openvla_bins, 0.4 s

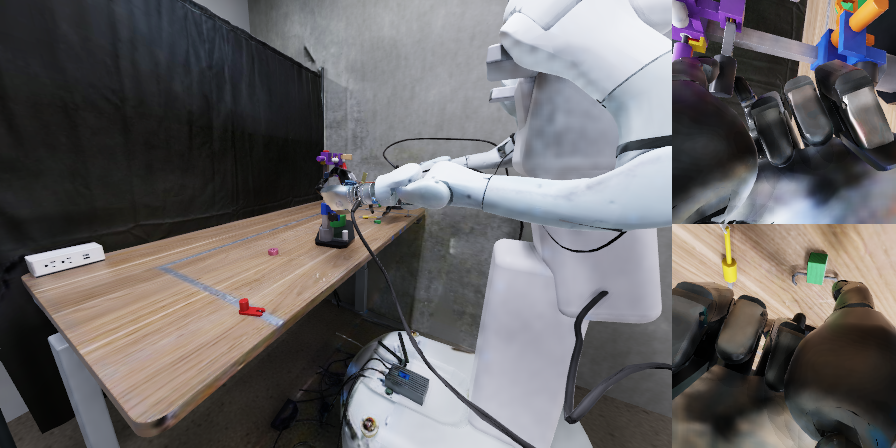R 198 -51 1127, -24 96 16, 90 28 -33, 37, tips -25 -138 245, -23 -187 246, -5 -143 145, 21 -137 143, 37 -147 131. L -21 -150 744, -15 -61 78, -60 68 42, 14, tips -40 155 227, -40 181 227, -20 155 132, 0 156 130, 15 166 116. Camera 294, 0 -97 -26

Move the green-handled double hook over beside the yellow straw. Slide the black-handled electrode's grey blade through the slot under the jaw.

133 127 127 105 177 151 96 128 128 128 128 128 128 128 128 128 128 128 128 128 128 128 128 128 128 128 128 128 0 128 128 128 128 128 128 128 128 128 128 128 128 128 128 128
